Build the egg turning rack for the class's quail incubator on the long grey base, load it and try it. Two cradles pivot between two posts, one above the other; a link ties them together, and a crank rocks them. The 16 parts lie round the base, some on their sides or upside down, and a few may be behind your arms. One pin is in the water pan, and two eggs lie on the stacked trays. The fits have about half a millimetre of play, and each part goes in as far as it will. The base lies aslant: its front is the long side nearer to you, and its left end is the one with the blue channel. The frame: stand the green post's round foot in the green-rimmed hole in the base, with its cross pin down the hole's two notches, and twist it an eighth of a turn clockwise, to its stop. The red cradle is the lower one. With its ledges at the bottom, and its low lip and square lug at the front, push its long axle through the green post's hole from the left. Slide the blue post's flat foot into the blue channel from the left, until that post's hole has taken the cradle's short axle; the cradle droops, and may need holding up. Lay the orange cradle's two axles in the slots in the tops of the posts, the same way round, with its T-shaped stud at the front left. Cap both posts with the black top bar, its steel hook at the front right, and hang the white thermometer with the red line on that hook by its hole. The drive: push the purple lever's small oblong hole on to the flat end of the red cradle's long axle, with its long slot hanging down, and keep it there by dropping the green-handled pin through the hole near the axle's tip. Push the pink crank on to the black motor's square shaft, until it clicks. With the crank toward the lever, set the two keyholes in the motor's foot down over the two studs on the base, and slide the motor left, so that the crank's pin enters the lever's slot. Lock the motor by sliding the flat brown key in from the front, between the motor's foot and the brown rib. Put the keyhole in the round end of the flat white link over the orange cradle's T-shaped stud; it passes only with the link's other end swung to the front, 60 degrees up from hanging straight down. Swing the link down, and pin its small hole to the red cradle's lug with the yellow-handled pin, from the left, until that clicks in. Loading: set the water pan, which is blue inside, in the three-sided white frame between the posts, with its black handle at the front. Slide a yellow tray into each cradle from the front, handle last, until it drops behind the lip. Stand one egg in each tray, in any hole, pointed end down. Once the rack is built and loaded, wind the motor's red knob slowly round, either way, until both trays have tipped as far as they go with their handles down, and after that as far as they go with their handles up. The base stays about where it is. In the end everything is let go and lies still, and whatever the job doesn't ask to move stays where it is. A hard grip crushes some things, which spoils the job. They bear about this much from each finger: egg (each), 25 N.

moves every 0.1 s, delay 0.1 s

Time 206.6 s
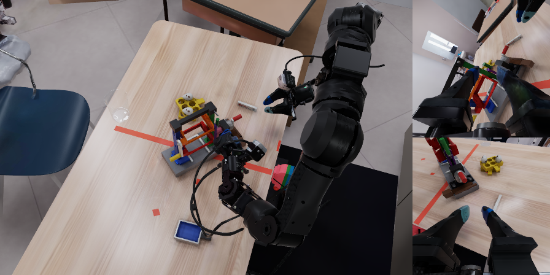C558 R543772454415553506509504599025e606699473 L519749417500504600560580496033e538711328

R501526521500529488505 L517506520507500495500e513517519
R498521515501520491500 L504504509
R494517512501513494500 L499503503
R494509508500506498500 L498503500
R497503505 L498503499
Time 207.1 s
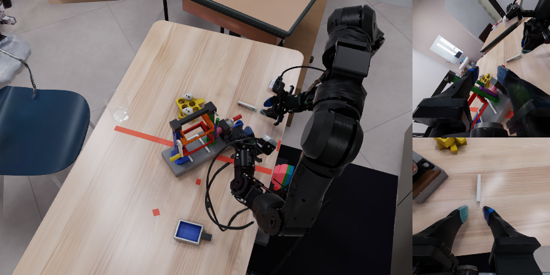C558 R543781460430564531541500591029e607707465 L524750423501497600565576502034e542717335

R498500503 L498503499
R498499502 L498502500
R498499501
R498500501
R498500501
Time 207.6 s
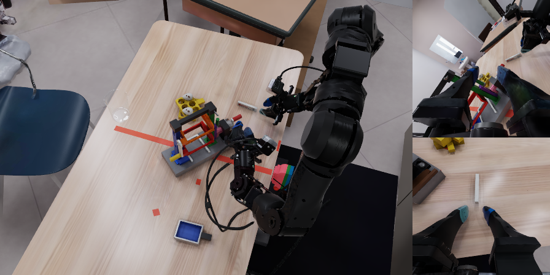C558 R543781460430564531541500591029e607707465 L524750422501498600564577501034e542717335

hold
hold
hold
R494505502
R488509505501500501500
R486511506
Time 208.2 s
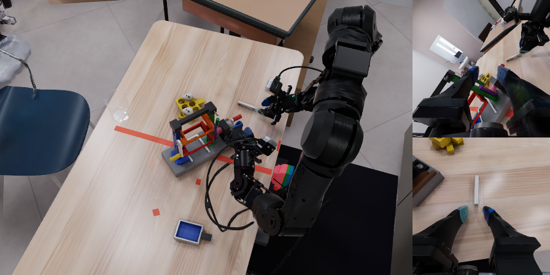C558 R540783462430563532542500591029e606708464 L524750422501498600564577501034e542717335

R487512505
R493507503500500499471
R498503500500499499471
R501501498500499499485
R501501499500499500494
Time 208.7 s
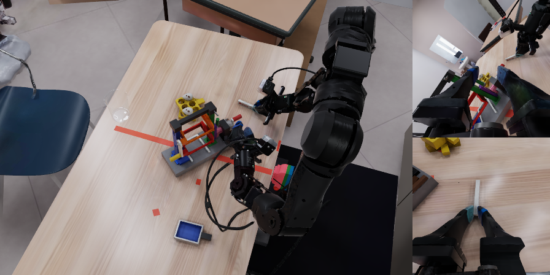C558 R536786464430563533542500591007e602711463 L524750423501498600564577501034e542717335

R501501498500499500493
R502501499500500499493
R501501499
R501501499
hold
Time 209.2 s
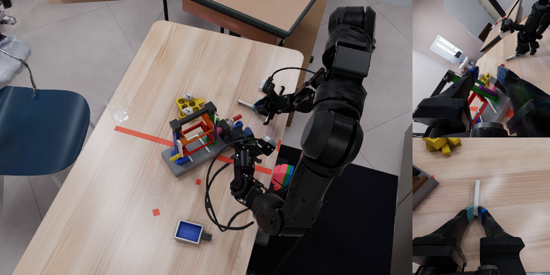C558 R536786464429563533542500591007e603710464 L524750423501498600564577501034e542717335

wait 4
R500492500
R500483501
R493466494499492496493
R487455485496486491494
R479451477494482490494
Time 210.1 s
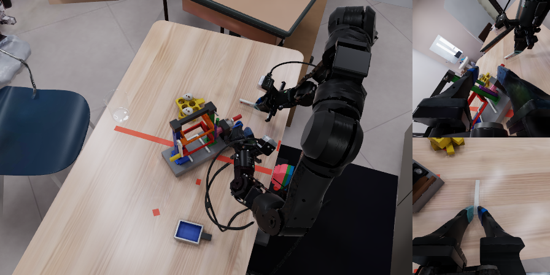C558 R537779461435571527537499593007e603706469 L524750423501498600564577501034e542717335

R476454474493480489493e488479523
R479460474493480489493e487486516
R479462476494480489493
R480465473493479488493
R480467470492478487494
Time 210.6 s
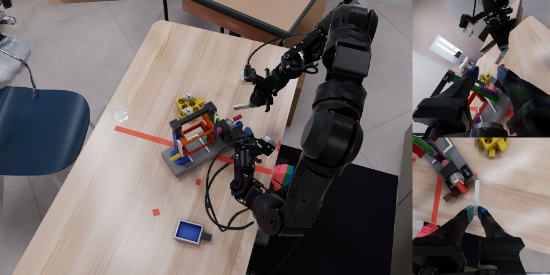C558 R530760446458590493499508600007e593698479 L524750423501498600564577501034e542717335

R481470469492478486493
R481472469493479488493
R486481476495486492494e466513491
R490489479497491495493
R494496489498495498494
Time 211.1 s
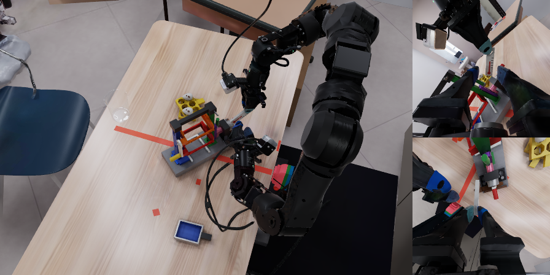C558 R527750432485595474474522594007e579703478 L524750423501498600564577501034e542717335

R494497497
R496499502
R496499501
R496499502
R496499502
R496499501
R497499501
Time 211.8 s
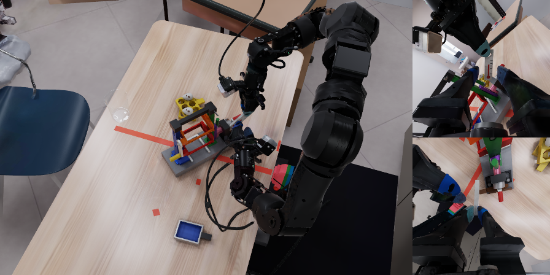C558 R526749430487595471471524593007e576704477 L524750423501498600564577501034e542717335

hold
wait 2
L501502508500497500500
L502503517500495500500
L503500520
L501500519
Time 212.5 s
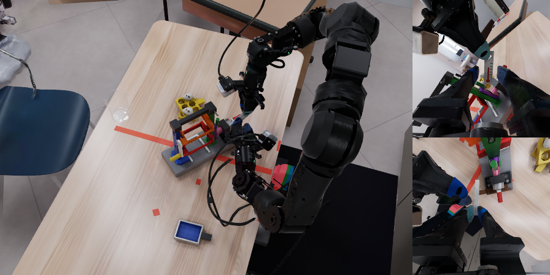C558 R525749430486595472471524593007e576704477 L524750428496497600564577505034e543718338

L500500510500501500467
L500500503500501501467
L500501500500500501482
L500501499500500500484
L500501499500500500484
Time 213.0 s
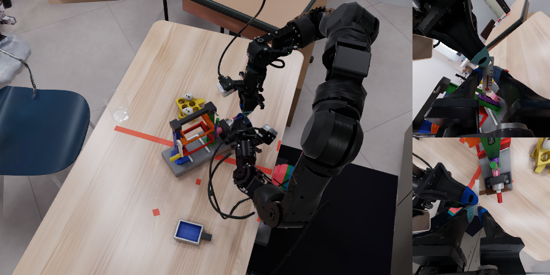C558 R525749430486595471470524593007e576704477 L524750431496497600564577505017e542720340

L500501499499500500484
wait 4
R501500500500500500514
R500500501500501500514
R501492503500500500510
R502483505
R498472507500499503500e498481513
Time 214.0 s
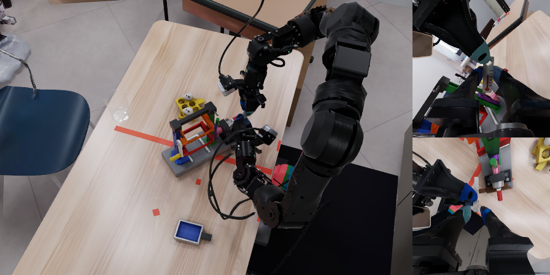C558 R526747431488595471471524593019e576703478 L524751431496498600564577504017e542719340

R496467508499498505500e498478515
R491473506498497506500
R488481502496496506500
R491490502498498505500 L499495498504498496490
R496497503 L498490496507496492490
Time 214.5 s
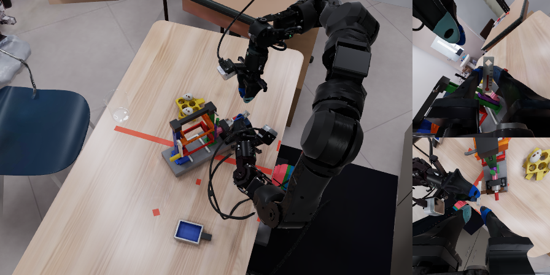C558 R524735433483593466465526590019e575697482 L524751430496497600564576505017e543720340

L492489490512493484490
L487488486517490478490
L482491482519488475490
Re499494503 L482491480521488473490
Re499494503 L480493480520487473490
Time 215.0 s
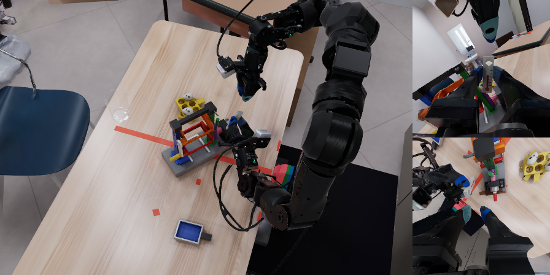C558 R522735434481592467465525590019e576696483 L516743423473472592584539537017e549721341

L481493481519488474490
L485493485516490479490
L487493488513492484490
L490495500508496491490
L492498510502499498490
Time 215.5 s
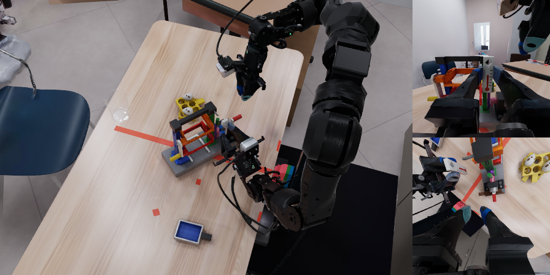C558 R523735434481592467465525590019e575695483 L509740417450464578584500554017e554722342

L495500508
L497501502
hold
hold
hold
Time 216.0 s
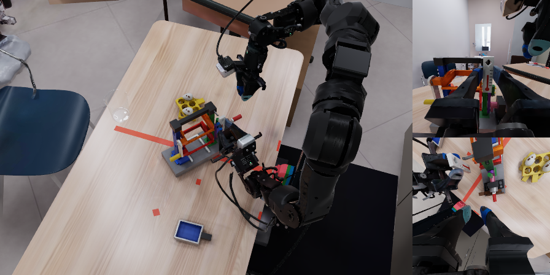C558 R523735434481592467465525590019e575695483 L507739418449463578584499555017e554723344

L497501502
L494501503500499499490
L493501504499499499490
L495501503
L497500501
hold
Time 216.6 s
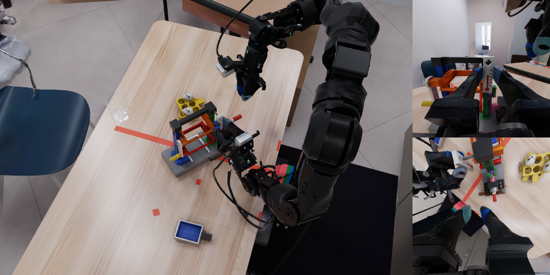C558 R523735434481592467465525590019e575695483 L506740420449464578584499555017e553723345

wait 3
L497500502
L496500504
L497500503
L498500504
L498500506
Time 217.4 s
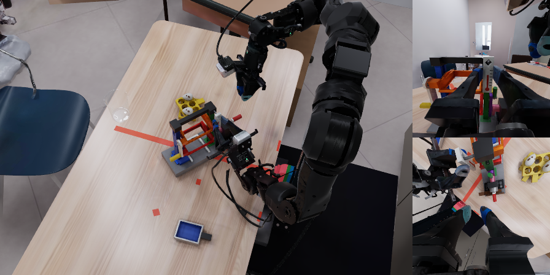C558 R523735434481592467465525590019e575695483 L505740421448464578583499555017e552723347

L498500506
L498500506
L500500500
L500500500
hold
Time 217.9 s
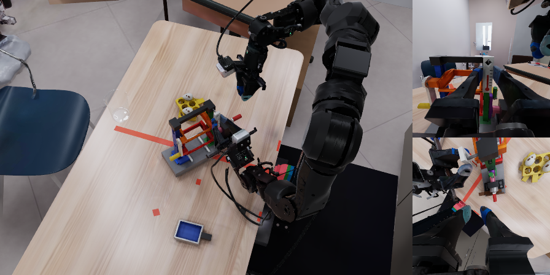C558 R523735434481592467465525590019e575695483 L504740422448464577583499555017e552724348

L500500501
hold
L502499500500499500490
L504499499500498501490
L503499500
L502499500
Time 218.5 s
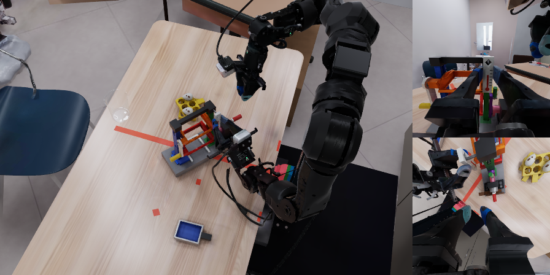C558 R523735434481592467465525590019e575695483 L504740422447464577582499557017e552724348

hold
hold
hold
hold
hold
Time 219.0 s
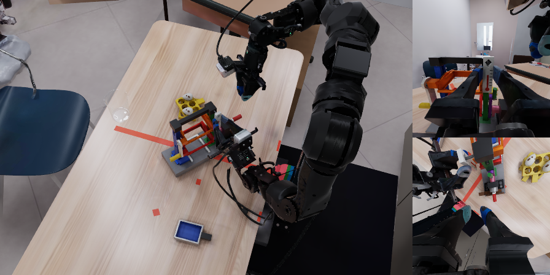C558 R523735434481592467465525590019e575695483 L505740422447464576582499557017e552724348

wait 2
L498501501500501501490
L496502502499503501490
L495501504
L496500506
L497501506
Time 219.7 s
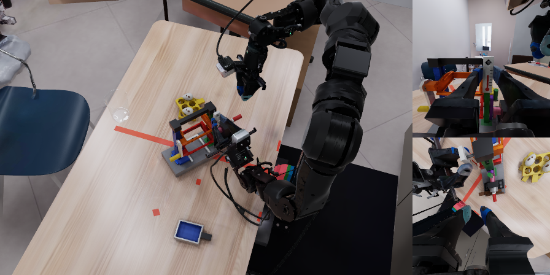C558 R523735434481592467465525590019e575695483 L503740423449463577583500555017e551724348

L498500504
L499501502
hold
hold
hold
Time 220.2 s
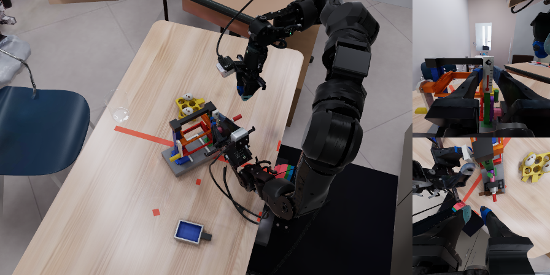C558 R523735434481592467465525590019e575695483 L503740424449464578583500555017e551724349

hold
hold
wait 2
L501501500
L501502500
L500503500
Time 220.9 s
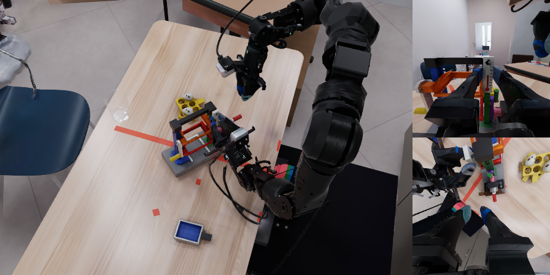C558 R523735434481592467465525590019e575695483 L503740424449464578583500555017e551724350

L500504500501501499490
L500503500
L500502500
hold
hold
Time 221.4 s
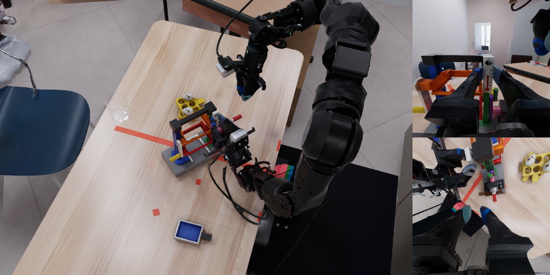C558 R523735434481592467465525590019e575695483 L503741424449464578584499554017e550724351

L500501500500499500514
L500502500500499499510
L505504492500500500507
L511507484
L510517467497497497500
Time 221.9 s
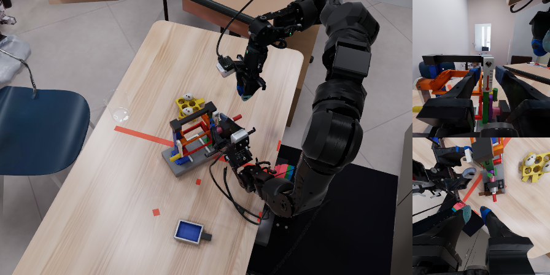C558 R523735434481592467465525590019e575695483 L504741423449462577584499555027e551724349

L507524455495494493500
L502527444491488488500
L501528441488485484500
L501529439487484482505
L500528440487483482505
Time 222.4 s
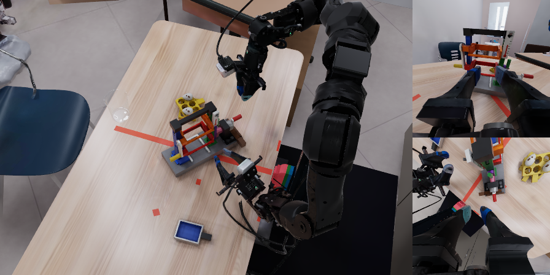C558 R523735434481592467465525590019e575695483 L506757395428490569569491572029e561719335

L500528440486482482505
L500528440486482481500
L499528440486483481500
L498528441486483481500
L496527447487484484500e509492493
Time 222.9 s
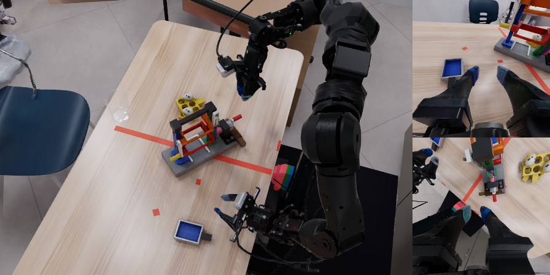C558 R523735434481592467465525590019e575695483 L505771367414529542542492590033e568712325

L495525454488487486500e506497498
L494520469493490490500
L494515481496494495500
L495508492498497498500
L497502497
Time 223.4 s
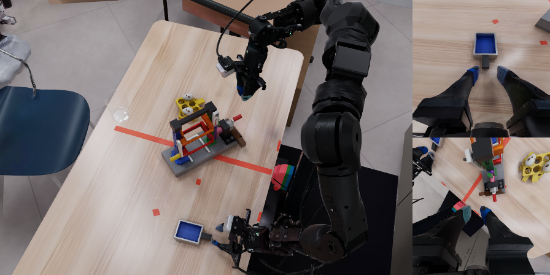C558 R523735434481592467465525590019e575695483 L502782350416550522525499597033e569710324

hold
hold
hold
L494504502
L488508505499501500500
L484509505
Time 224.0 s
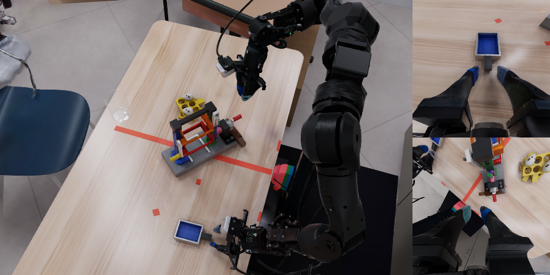C558 R523735434481592467465525590019e575695483 L500783350416550521524500597033e568712325

L485509505
L492506503500500500467
L498503501500500500467
L501501500500501500482
L502501500499501500485
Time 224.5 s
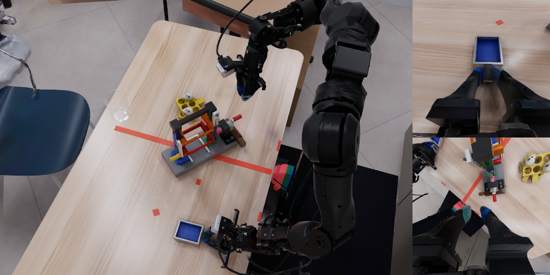C558 R523735434481592467465525590019e575695483 L495785351415549521524499597016e564715328

L502501500499501500485
L502501500499501500485
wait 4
L500495500
L500488501
L503483522501508500490
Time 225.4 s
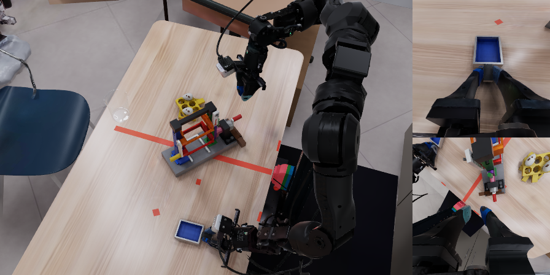C558 R523735434481592467465525590019e575695483 L496785352416550521525501597016e564714327

L505481543501516501490
L508481559502524502490
L511483563503528502490
L510485561503530502490
L511486558502530502490
